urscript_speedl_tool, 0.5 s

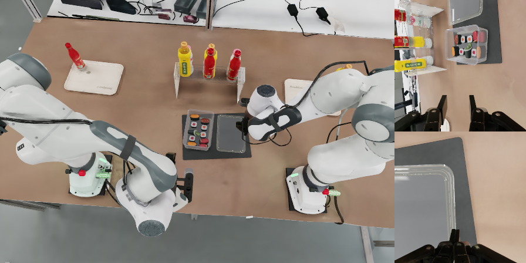R 264 1120 499, -3 100 -6, 100 3 -8, 1. L -81 912 291, 8 67 74, -6 75 -66, 34. Camera 1181, 2 91 41, 100 -2 0

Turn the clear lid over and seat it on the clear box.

speedl(in_tool([-0.005, -0.025, -0.127, 0.00, 0.01, 0.02]), a=5) # right
rq_move(255) # right
speedl(in_tool([0.103, -0.011, 0.028, 0.42, 0.03, 0.03]), a=5) # left
rq_move(157) # left
